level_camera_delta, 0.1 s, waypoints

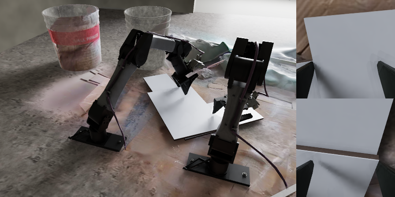R 317 614 722, -6 99 15, 30 16 -94, 87. L 183 608 960, 48 88 -1, 24 -14 -96, 87. Camera 644, 0 57 82, 100 0 0

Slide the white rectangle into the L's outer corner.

R494490521510494506500 L530500476493507491500
